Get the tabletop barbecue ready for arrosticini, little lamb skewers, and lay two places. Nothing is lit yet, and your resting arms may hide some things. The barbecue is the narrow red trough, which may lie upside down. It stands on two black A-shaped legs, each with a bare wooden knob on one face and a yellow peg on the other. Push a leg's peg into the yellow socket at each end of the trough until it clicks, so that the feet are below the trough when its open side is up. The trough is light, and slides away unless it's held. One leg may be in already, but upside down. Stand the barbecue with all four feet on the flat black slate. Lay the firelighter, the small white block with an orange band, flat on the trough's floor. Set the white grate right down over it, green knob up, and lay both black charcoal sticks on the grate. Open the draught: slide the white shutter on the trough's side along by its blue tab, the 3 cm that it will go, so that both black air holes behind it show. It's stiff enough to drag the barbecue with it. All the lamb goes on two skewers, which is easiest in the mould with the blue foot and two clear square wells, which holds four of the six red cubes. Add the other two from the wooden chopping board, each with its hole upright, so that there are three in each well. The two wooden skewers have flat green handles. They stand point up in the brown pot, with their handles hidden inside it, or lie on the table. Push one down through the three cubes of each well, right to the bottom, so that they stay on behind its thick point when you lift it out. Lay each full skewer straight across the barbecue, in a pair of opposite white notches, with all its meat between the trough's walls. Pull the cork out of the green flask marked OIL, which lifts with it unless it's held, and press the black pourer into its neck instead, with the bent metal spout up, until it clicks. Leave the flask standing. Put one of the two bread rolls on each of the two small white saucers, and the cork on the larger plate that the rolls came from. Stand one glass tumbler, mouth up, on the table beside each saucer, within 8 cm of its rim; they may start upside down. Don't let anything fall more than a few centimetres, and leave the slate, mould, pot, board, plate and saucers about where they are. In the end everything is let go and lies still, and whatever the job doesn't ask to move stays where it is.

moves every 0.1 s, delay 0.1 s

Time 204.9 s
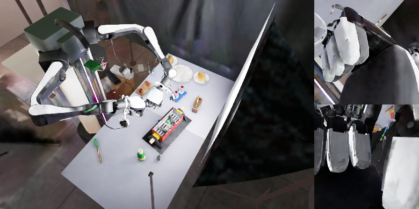C555 R470749412479591536412498453020 L496775445445576535448501415050

L536487501493491484490
L523491501495494491490
L522491500495495492490
L529490498494494488490
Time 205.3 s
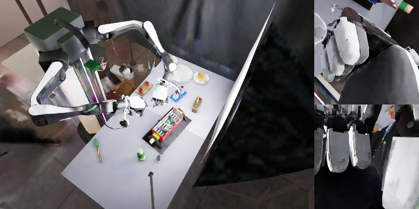C555 R470749412479591536412498453020 L510771445461589521458503409050

L522492498496495492490
L524491499496494491490
L531490499495494487490
L525491499495494491490
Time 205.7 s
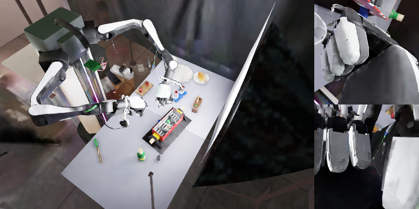C555 R470749412479591536412498453020 L519769444474596514463503407050

L526492502496494491490
L531492502495493488490
L522494502497494491490
L524495505497493491490
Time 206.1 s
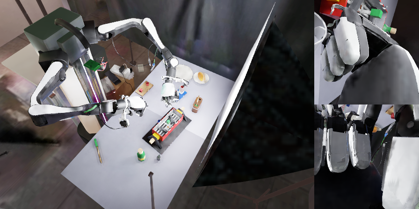C555 R470749412479591536412498453020 L531765444489599506471502404050

L529493505496494487490
L521495504497495492490
L523497511498494492490
L529498514497493488490
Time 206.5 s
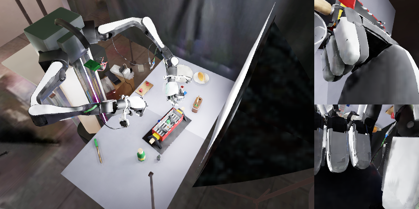C555 R470749412479591536412498453020 L540763445503600501478502403050

L525499515498493491490
L524501519499494493490
L527500522499495490490
L529500526499494490490
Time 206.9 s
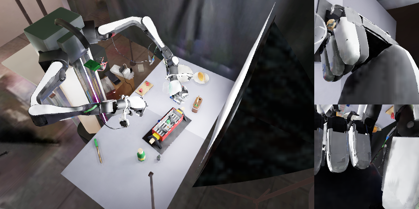C555 R470749412479591536412498453020 L550763450519598499484502401050

L530501528499494491490
L530502527499494491490
L528503524499494491490
L526504523499495491490
